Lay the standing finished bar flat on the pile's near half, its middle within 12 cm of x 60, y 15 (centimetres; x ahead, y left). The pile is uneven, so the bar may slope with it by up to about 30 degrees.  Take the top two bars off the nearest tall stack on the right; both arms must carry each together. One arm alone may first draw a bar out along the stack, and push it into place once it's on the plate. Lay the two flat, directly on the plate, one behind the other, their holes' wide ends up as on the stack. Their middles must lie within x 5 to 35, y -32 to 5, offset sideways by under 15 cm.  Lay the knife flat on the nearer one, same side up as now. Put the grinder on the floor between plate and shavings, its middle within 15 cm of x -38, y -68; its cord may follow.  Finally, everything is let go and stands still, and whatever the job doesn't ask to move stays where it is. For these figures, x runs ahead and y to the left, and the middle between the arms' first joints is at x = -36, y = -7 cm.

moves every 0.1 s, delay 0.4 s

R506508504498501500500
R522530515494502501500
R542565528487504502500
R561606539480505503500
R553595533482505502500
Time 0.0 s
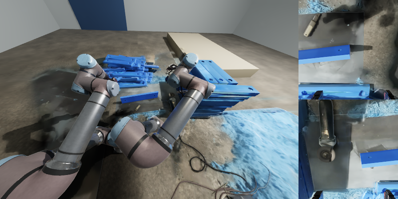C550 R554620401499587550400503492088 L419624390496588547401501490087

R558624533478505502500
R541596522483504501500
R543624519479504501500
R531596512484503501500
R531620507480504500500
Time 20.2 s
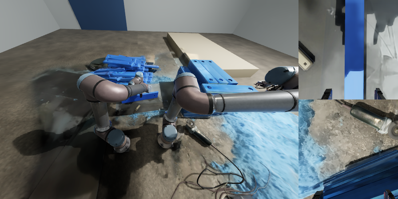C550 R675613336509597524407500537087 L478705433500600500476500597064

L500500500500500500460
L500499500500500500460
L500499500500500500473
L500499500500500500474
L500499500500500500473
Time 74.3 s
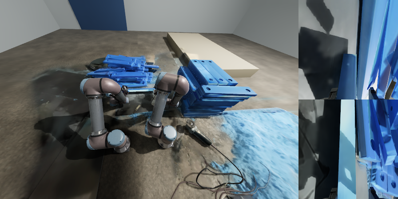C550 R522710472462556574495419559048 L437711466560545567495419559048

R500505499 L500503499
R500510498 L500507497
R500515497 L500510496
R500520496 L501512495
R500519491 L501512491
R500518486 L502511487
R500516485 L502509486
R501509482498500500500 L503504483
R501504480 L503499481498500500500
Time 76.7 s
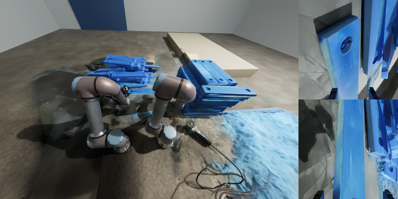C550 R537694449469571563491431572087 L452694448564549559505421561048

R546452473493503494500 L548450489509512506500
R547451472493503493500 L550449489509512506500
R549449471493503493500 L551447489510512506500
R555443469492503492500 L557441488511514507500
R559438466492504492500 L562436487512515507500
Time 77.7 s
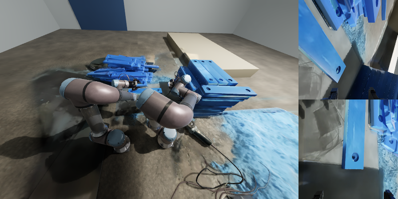C550 R567664433484583554488444582087 L483663441572547551529413540048

R548455473503504497500 L546452488508513499500
R550454472506504498500 L546452486508514497500
R553454471511505500500 L546452484508516493500
R560451468516506501500 L550448482508518490500
R566447465521507502500 L553445479508520487500
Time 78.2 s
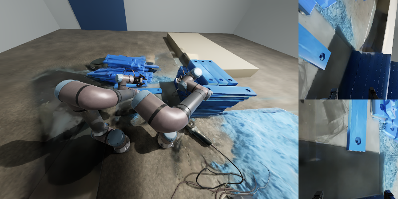C550 R583648424491585552488447584087 L499648438577545545536411527048

R552459472518505501500 L541457483506516489500
R554458472520505501500 L542457482506517488500
R539470480515504501500 L530469487504512491500
R527479486511503501500 L521478491503508493500
R516487492506502501500 L512487495502505496500
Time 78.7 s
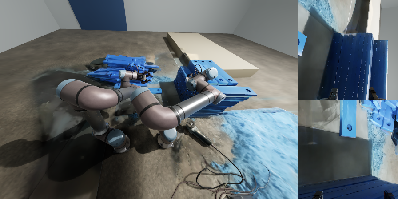C550 R601633415494575566494434575087 L514632433588533533531406512048

R508493496503501500500 L506493497501503498500
R504497498 L503496498
R502499499 L501498499
hold
hold
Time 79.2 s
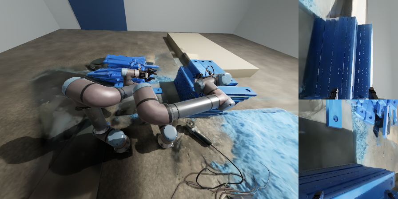C550 R609627411496568573496427568087 L520626430593527526525404507048

hold
hold
R503499500
R513496501499499498500
R529490501497499495500
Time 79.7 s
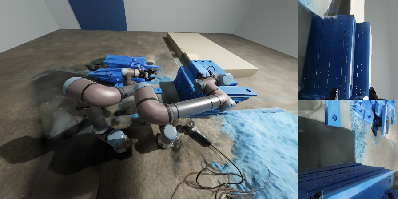C550 R610626410496567574496426567087 L521625430593526525525403507048

R550485501494499492500
R572479501492499489500
R594475501489499485500
R615473501487498482500
R633474500485498480500
R608481500488499484500
R619484499487499483500
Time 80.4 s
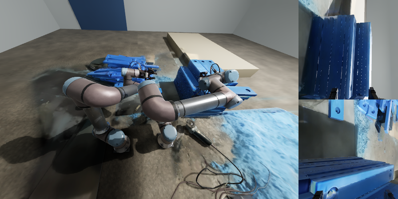C550 R623622411500571570490430571087 L521625430593526525525403507048

R630487498486499481500
R605491498488499485500
R621494497486499483500
R632499496485499482500
R607501497488500485500
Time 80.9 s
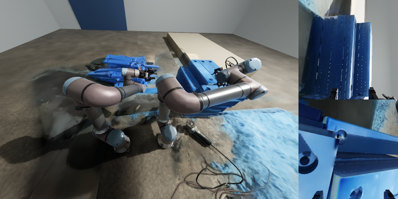C550 R658615411513579560477443579087 L521626430593526525525404507048

R620505495486500484500
R626511493485500483500
R601510494487500486500
R609515492486501485500
R610520490485501485500
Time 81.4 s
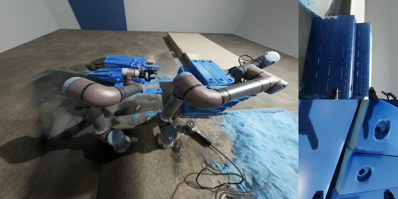C550 R697614410528583548467462586087 L521625430593526525525403507048

R614524488484501484500
R612528487484502484500
R603529487485502485500
R588528487487502487500
R570525489489502490500
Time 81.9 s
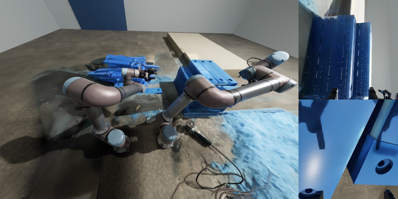C550 R728617408541584536463479590087 L521625430593526525525403507048

R550519491492501493500
R532513494495501495500
R518508496497500497500
R510505498
R505503499
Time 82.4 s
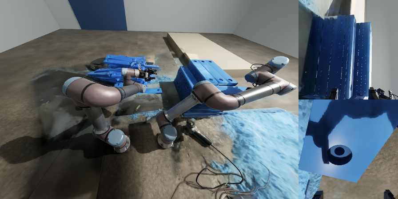C550 R755625404553582524463497593087 L521625430593526525525403507048

R503503499
R502502500
R501502500
hold
hold
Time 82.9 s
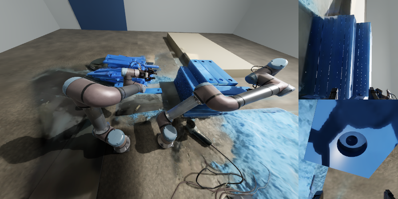C550 R759627403555581522463500593087 L521625430593526525525403507048

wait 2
R499504500 L506500498
R499507501 L512501496500502499500
R499510501500501501500 L517502494500503498500
R499512502 L520502493500503498500
R499513502 L522503492500504498500
R499513502 L523503492500504498500
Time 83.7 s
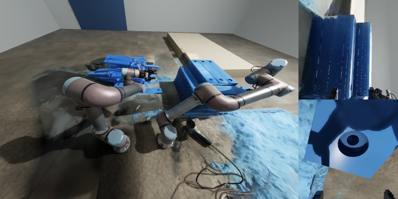C550 R759628403555581522463500593087 L521625430593526525525403507048

R499513501 L523503491500504498500
R499511501 L521502492500504498500
R499511501 L521502492500504498500
R499511501 L521502492500504498500
R499510501 L519502493500503498500
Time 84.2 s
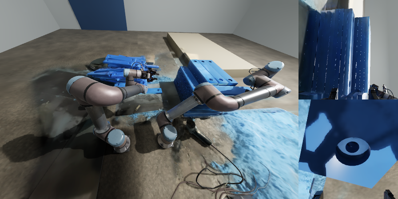C550 R760633404554581521464500593087 L528626427595524521523403506048

R499511501 L520502493500504498500
R499513500 L520503493500504498500
R497509499 L521503492500504498500
R496505497 L522503492500504498500
R495500496 L520503493500504498500
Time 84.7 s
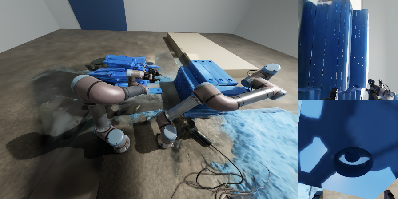C550 R760637404554581521464500593087 L534626425596522518522403505048

R494497495 L521502492500504498500
R494496494 L521502492500504498500
R494495495 L519502493500503498500
R491495493500501500500 L520502493500503498500
R488494491499502501500 L521503493500503498500
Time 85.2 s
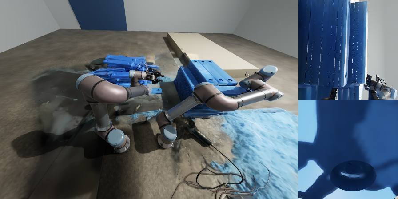C550 R759640403554581521464500593087 L540627423597520514520402504048

R486495489499503502500 L522503492500504498500
R485495488499503503500 L523503492500504498500
R486495489499503503500 L520503493500504498500
R486496490499503504500 L520503492500504498500
R486496490499503504500 L521503492500504498500
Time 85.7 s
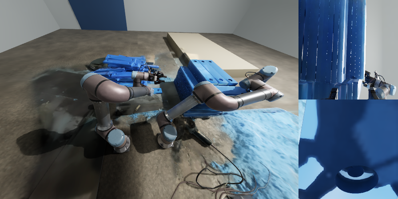C550 R757640401554582520465500594087 L546628421598518510518402503048

R487496491499503504500 L519502493500503498500
R486496490499503504500 L520502493500504498500
R485496489499504504500 L520502493500504498500
R484496488499504504500 L521503492500504498500
R484496488499504504500 L522503492500504498500
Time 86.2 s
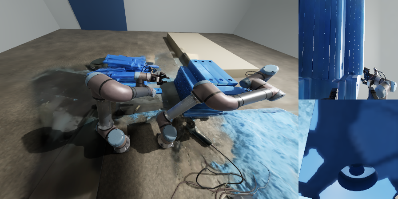C550 R753639398552584518467500595087 L552628418598516506516401502048

R486496489499503504500 L520503492500504498500
R486496489499503504500 L521503492500504498500
R486496489499503504500 L521503492500504498500
R487496490499503504500 L519502493499503498500
R487496490499503504500 L520502493499503498500
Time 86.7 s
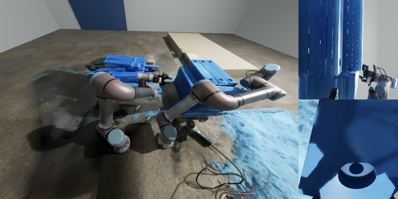C550 R749638395549586515471500596087 L558629416599514503514401502048

R486496490499503504500 L521502493500504498500
R487496491499503503500 L519502493500503499500
R486495490499503503500 L520503493500504498500
R484495489499503504500 L520503492500504498500
R488491492502502504500 L521503492500504498500
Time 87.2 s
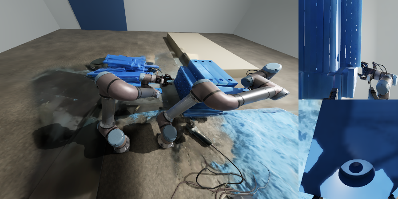C550 R745638392546588513474500597087 L564629414599512499512401502048

R492486495504500505500 L522503492500504498500
R496484498506500504500 L520503492500504498500
R500480500508499504500 L521503492500504498500
R502479501509498504500 L521503492500504498500
R503483501509498504500 L519503493500503498500
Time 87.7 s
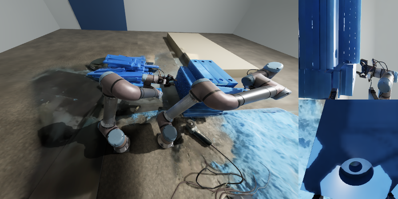C550 R742637389542590511476499597087 L570630412599510495510401501048

R500486496512497506500 L518502493500503499500
R496489491514497507500 L518502494500503499500
R494492488515496507500 L516502494500503499500
R491494484517496508500 L517502494500503499500
R489493482518496508500 L518503493500503498500
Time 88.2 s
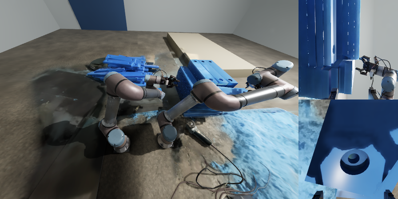C550 R742631389537590521475488596087 L577631409599508491508400501048

R488494482518496508500 L518503493500503498500
R487494481519496509500 L519503493500504498500
R487494480520496509500 L519503493500504498500
R487494481519496508500 L519503493500504498500
R487493480520496508500 L518503493500503498500
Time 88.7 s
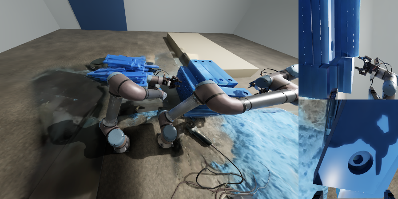C550 R740630385529589536473472592087 L581631407599507488507400500048

R487493480520496508500 L518503493500503498500
R488493481519496508500 L517502494500503499500
R488493480519495509500 L517502494500503499500
R488493480519495509500 L518503493499503499500
R488494481519496509500 L518503493499503498500
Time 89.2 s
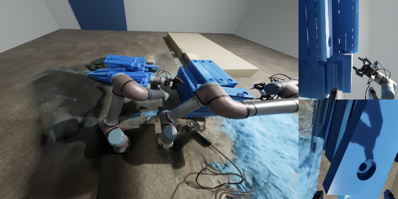C550 R736629379520582554473451583087 L587631405599505484505400500048

R488496482520496509500 L520503493499504498500
R487498483521496509500 L521503492500504498500
R488499486519496509500 L519503493500504498500
R486503490521496510461 L520503493500504498500
R484506494522495510461 L520503493500503498500
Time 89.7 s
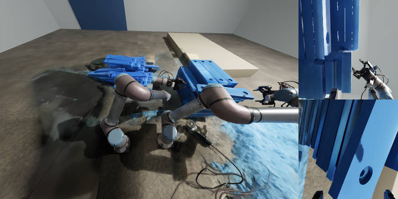C550 R732628373508569571475432569087 L593632403598503481503400500048

R487505497519496508461 L516503494
R487507498519496509490 L517503494500502499500
R487508499519496509467 L517504494
R487508499518496508483 L517504495500502499500
R488507500518497508500 L517504495
